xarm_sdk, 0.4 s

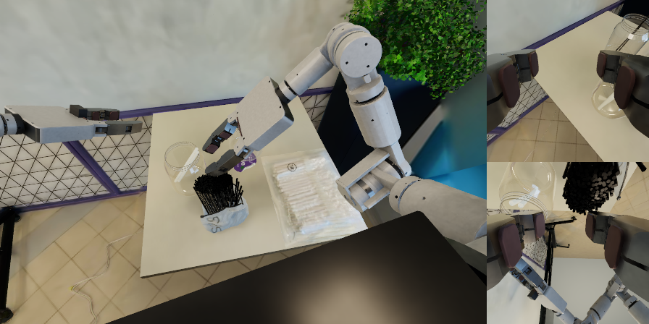R 490 -59 270, 10 68 -73, -99 16 1, 72. L 733 167 283, 51 -62 -59, -78 -63 -1, 100. Base. Head -19 55. Camera 57 -21 820, 57 -19 -80, -32 -95 0
right.set_servo_cartesian([489.8, -59.1, 270.1, 179.1, 43.2, -99.6])
right.set_gripper_position(604)
left.set_servo_cartesian([733.1, 167.3, 282.9, -179.1, -53.9, -51.6])
left.set_gripper_position(832)
base.move(0.0, 0.0, 0.0)
head.move(-18.8, 55.3)

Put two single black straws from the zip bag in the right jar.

right.set_servo_cartesian([490.0, -58.9, 270.1, 179.0, 43.2, -99.7])
right.set_gripper_position(601)
left.set_servo_cartesian([733.0, 167.2, 282.7, -179.1, -53.9, -51.7])
left.set_gripper_position(830)
base.move(-13.9, -13.6, 0.7)
head.move(-18.7, 55.1)
